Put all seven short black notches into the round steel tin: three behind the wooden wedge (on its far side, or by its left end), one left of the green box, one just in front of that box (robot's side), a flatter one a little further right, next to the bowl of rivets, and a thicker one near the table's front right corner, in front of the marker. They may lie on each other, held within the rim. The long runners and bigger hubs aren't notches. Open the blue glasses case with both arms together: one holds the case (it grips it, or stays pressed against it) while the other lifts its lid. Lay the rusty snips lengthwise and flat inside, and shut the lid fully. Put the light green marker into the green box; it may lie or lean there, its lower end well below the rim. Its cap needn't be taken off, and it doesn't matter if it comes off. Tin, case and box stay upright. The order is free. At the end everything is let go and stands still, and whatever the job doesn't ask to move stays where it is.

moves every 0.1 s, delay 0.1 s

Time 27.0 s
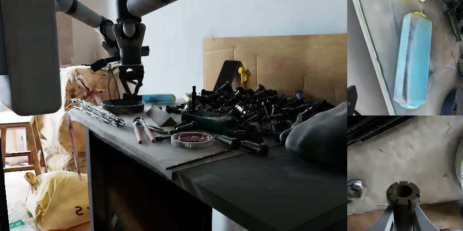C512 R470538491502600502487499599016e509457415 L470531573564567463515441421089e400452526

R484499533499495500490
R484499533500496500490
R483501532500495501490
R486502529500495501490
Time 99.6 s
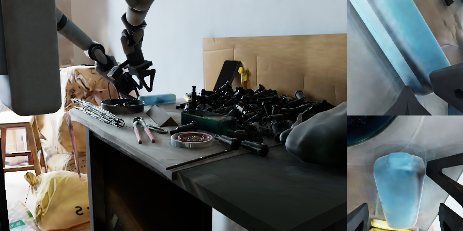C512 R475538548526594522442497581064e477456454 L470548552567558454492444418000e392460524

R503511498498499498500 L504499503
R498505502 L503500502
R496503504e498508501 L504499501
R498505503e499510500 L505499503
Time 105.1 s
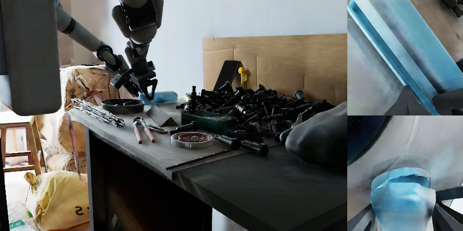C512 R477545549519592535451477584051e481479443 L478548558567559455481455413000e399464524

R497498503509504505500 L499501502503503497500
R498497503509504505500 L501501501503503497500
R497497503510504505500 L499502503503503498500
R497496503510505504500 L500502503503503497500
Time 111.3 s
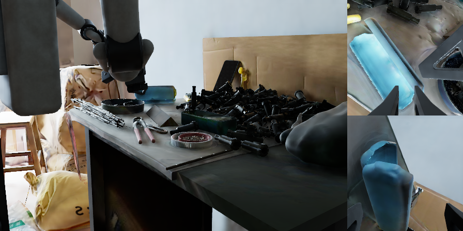C512 R472532547517557580486421559075e476501418 L468523559566557451456477413014e385446524

R500495496 L497498505
R501497498 L497498504
R501497498 L498500502
R501496497
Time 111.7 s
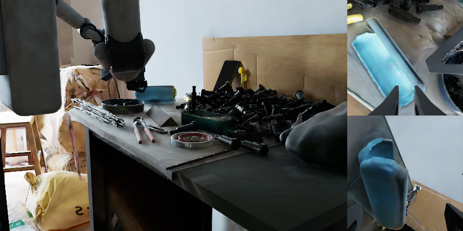C512 R472531546517557580486421559075e477501417 L467522560567557452457477413014e385445524

R500495497
R500496497
R500496498
R501496498
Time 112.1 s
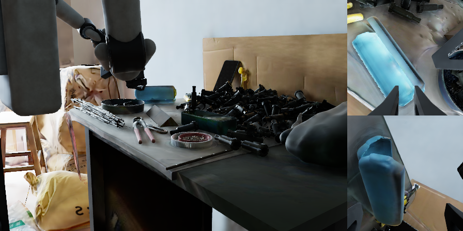C512 R471529545517557580486421559075e477501417 L467522560567557452457477413014e385445524

R500495497
R500495497
R500496497
R501496498
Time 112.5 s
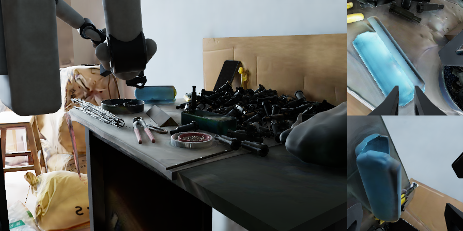C512 R471527544518557580486421559075e478501416 L467522560567557453457477413014e385445524

R500496498e506497499
R500496498
R501498498
R502500499
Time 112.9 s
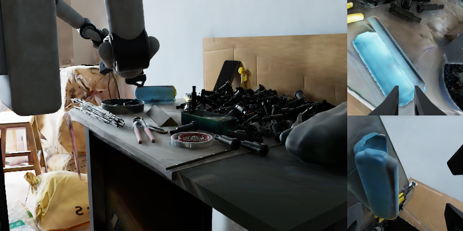C512 R471525544517557580486421559075e479501416 L467522560567557453457477412014e385445524

hold
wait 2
R505500491498500501500
R509500483496499501500
R515501475494499500500
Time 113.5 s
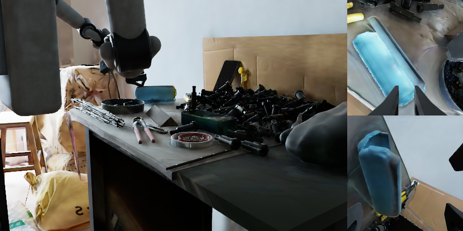C512 R472525541517559579487422561075e481500414 L467522560567557453457477412014e385445524

R519502471493499500500
R520502468493499500500
R519502467493499500500
R519502468493499500500
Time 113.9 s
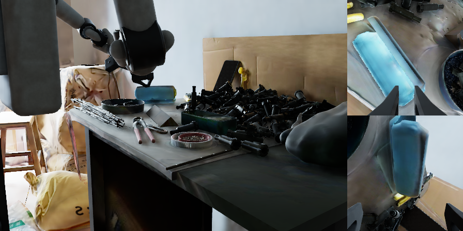C512 R478525530515566574488427567075e487498404 L467522560567557453457477412014e385445524

R519502468493499500500
R519502468493499500500e521483475
R519502468493499500500e521481475
R521500468493499500500
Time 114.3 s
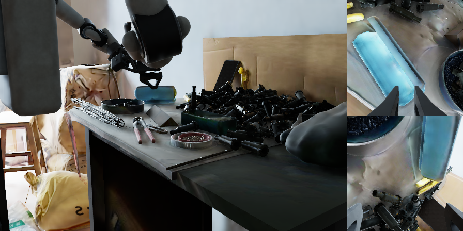C512 R486526515513574566487435575075e495493393 L467522560567557453457477412014e385445524

R519500468493499501500
R520501468493499500500
R519501468493499500500
R519501467493499500500
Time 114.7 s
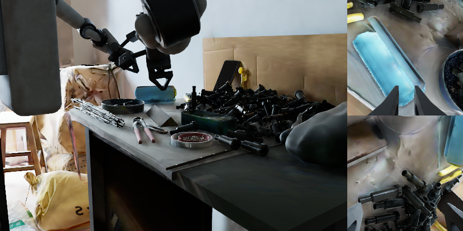C512 R493526502511580559488442581075e501485383 L467522560567557453457477412014e385445524

R519501467493499500500
R519501467493499500500e514469478
R519500468493499500500e513466480
R520498469494499499500
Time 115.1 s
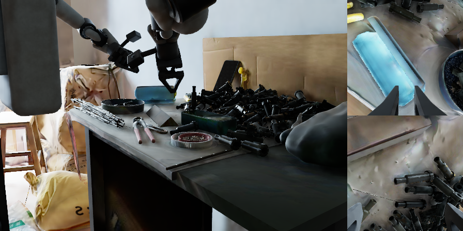C512 R501527489509586550488451586075e505476373 L467522560567557453457477412014e385445524

R518498470494498500500
R519499469494499500500
R520498469495499500500
R518499469494498500500e504463485
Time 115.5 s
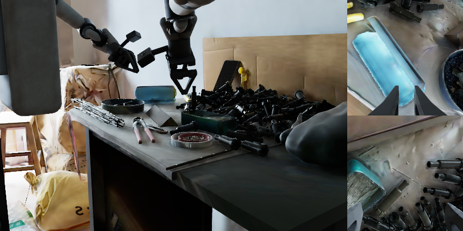C512 R507527478508590543487458590075e507466367 L467522560567557453457477412014e385445524

R519499469494499500500e504462488
R521497470494499500500
R522499468494499500500
R520500468494499500500
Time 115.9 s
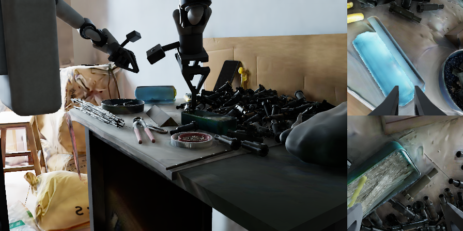C512 R514526464505594534485467593075e508452361 L467522560567557453457477412014e385445524

R520500468494499500500
R521499469494499500500
R520499469494500500500e496475494
R520498469494500500500e496476496
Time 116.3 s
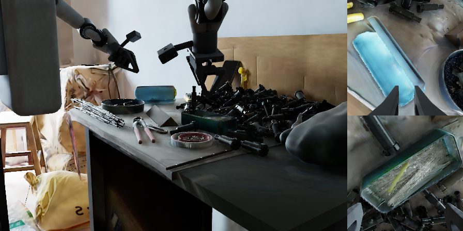C512 R520527452504597526484475596075e506444357 L467522560567557453457477412014e385445524

R520497470494499500500
R520498470494499500500
R519499469494499501500
R519499468493499501500
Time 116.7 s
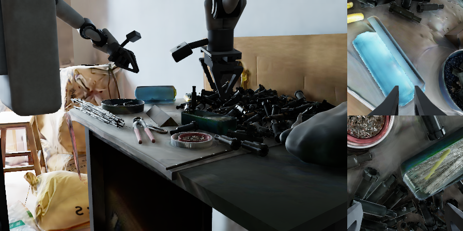C512 R527526440503599517483484597075e505437355 L467522560567557453457477412014e385445524

R520498469494499500500
R512499481496500500500
R511499483497500500500
R511499482496499501500
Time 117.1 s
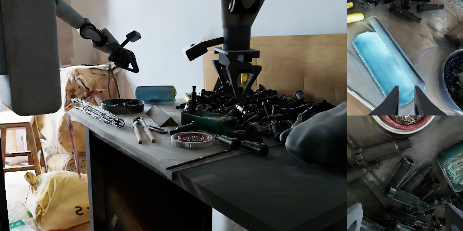C512 R533526429501600509482492598075e503433353 L467522560567557453457477412014e385445524

R513499480496500500500
R508499488
R506499491498499500500
R507499491
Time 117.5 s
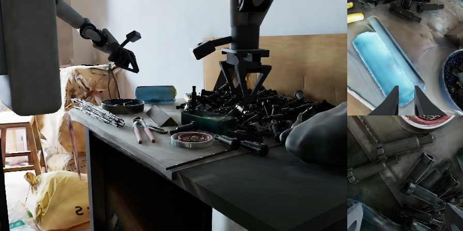C512 R536526423501600505482496598075e503432353 L467522560567557453457477412014e385445524

R508499490498500500500
R506499492
R505499493498500500500
R504499494
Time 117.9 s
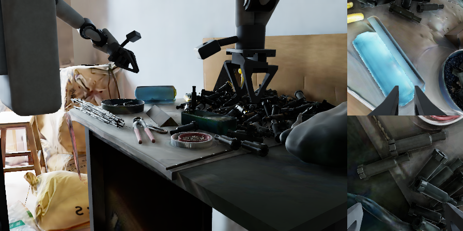C512 R538526420501600502482498598075e503432353 L467522560567557453457477412014e385445524

R504499495
R504499495499499500500
R504499495
R504500496
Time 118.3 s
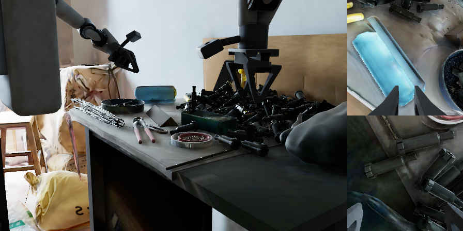C512 R539526418500600501481499598075e503432353 L467522560567557453457477412014e385445524

R503499498
R502499499
hold
hold
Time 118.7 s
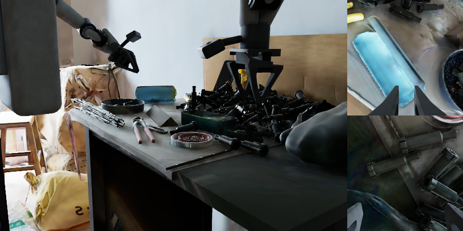C512 R540526417500600501481500598075e503432353 L467522560567557453457477412014e385445524

hold
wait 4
L504501497e501500500
L517505488498499501500e505502501
L536510472496498501500e512506502
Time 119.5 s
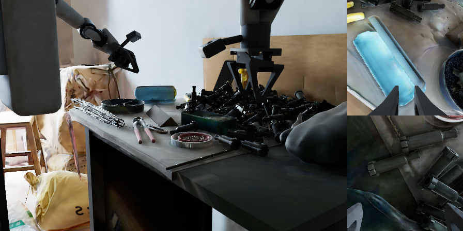C512 R540526417500600500481500598075e503432353 L467523561567559454459477412014e386446524

L556512452494500501500e519511502
L568512433492502502500e527513502
L571509420494504504500e533511502
L569506406497507506500e539508500
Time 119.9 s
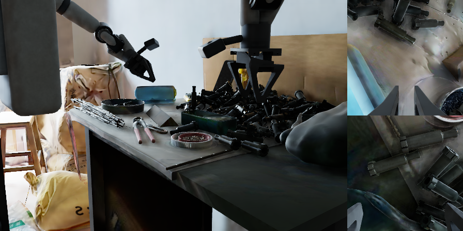C512 R540526417500600500481500598075e503432353 L486530542564559451463467413014e393448525

L563502394501511508500e545505498
L548499387506515511500e549501495
L530496387511518511500e551495492
L512496395516520510500e551490489
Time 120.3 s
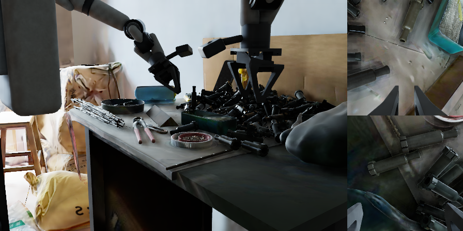C512 R540526417500600500481500598075e503432353 L505534500545571446457465417014e410450524

L495497410520522509500e549487486
L483496426523524507500e545485483
L478495444524523505500e540484482
L476495460523521502500e534484482
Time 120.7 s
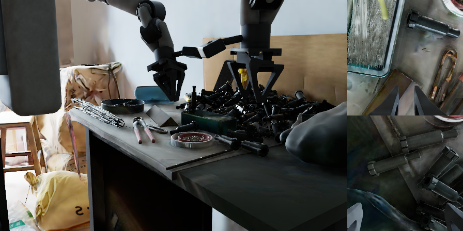C512 R540526417500600500481500598075e503432353 L500535467518591462437481425014e428445518

L479495474520519500500e527486483
L484496484516515500500e520489486
L493496491509509499500e513493491
L498497493503504500500e506497496
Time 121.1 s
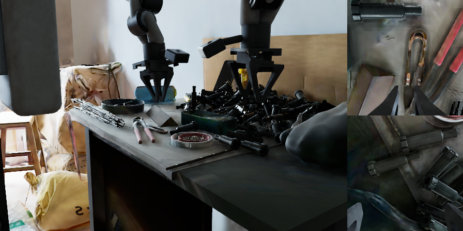C512 R540526417500600500481500598075e503432353 L491534459510598484421498438014e438440513

L499499496
L500499496
L501499496
L501499496
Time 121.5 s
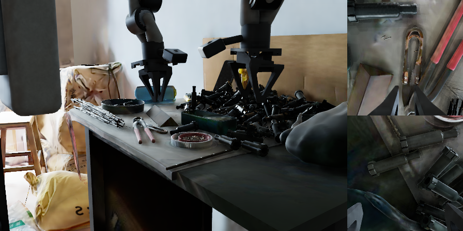C512 R540526417500600500481500598075e503432353 L491534458510599486420499440014e439439512

L500499496
L500499497
L501499498
hold
hold
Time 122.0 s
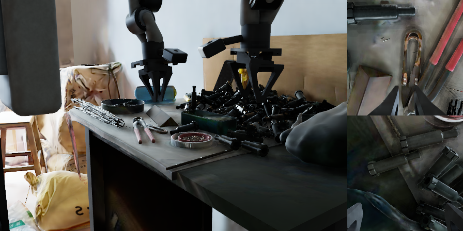C512 R540526417500600500481500598075e503432353 L491534458509598485420499440014e439439512

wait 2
L501504499
L501508499500501499500
L503510498
L501512500
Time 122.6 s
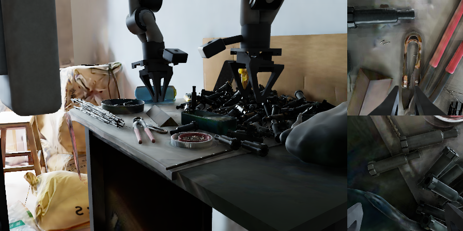C512 R540526417500600500481500598075e503432353 L492534457510598486419500441014e440440512

L500510499499501500500
L501509499
L500509500
L498509497
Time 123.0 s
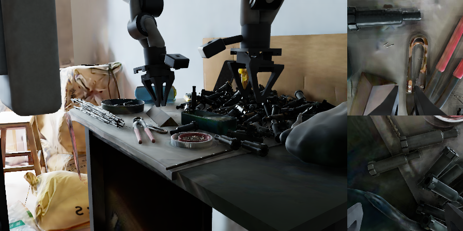C512 R540526417500600500481500598075e503432353 L493537458511598486419501441014e441442511

L498508497
L500508498
L499508499
L498508499
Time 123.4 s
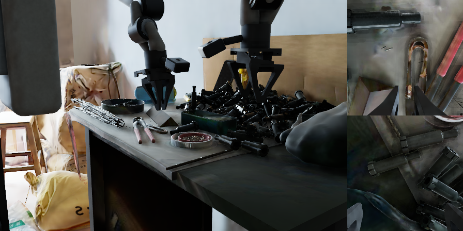C512 R540526417500600500481500598075e503432353 L493539457511598486419500441014e441443511

L498508499
L499507499
L499508498
L499508498
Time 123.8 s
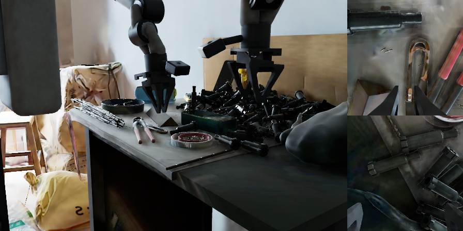C512 R540526417500600500481500598075e503432353 L493541457511598486419500441014e442445510

L498508498
L498508499
L499507499
L499505499
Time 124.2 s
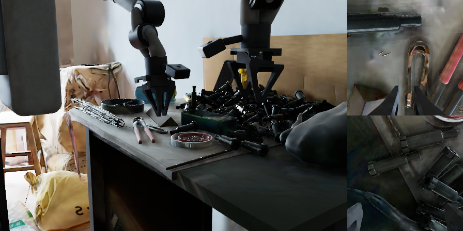C512 R540526417500600500481500598075e503432353 L493543457510598486419500441014e442446510

L499504499
L499503500
L498503500
L498503500
L498503500
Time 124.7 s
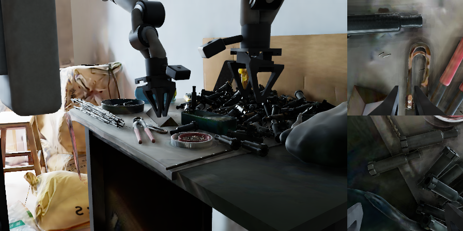C512 R540526417500600500481500598075e503432353 L493543456511598486419500441014e442446510

L498502500
L499502500
hold
hold
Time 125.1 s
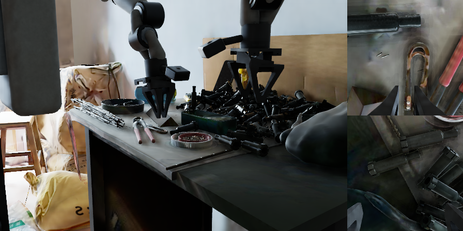C512 R540526417500600500481500598075e503432353 L493544456510598485419500442014e442446510

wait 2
L499503499
L499506498
L500507498501501500500
L501506498
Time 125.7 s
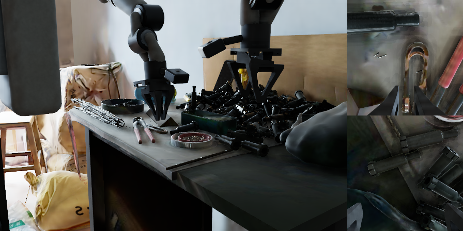C512 R540526417500600500481500598075e503432353 L492546456510598485419499442014e442447509

L502505498
L501505499
L502504499
L502504499
